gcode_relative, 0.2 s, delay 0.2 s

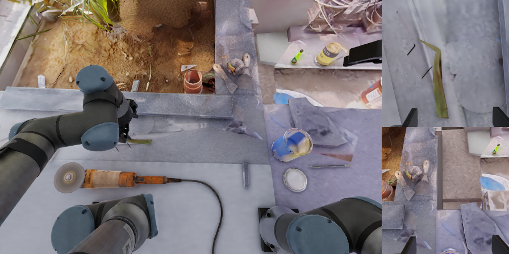R 374 -363 432, 48 2 -88, 0 -100 -2, 88. L 334 246 94, 0 0 -100, 99 -15 -1, 87. Camera 76 2 767, 37 3 -93, 4 -100 -1

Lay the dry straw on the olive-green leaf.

T2 G91 G1 X31.4 Y49.2 Z-0.7 A0.9 B0.2 C-9.2 S83.6
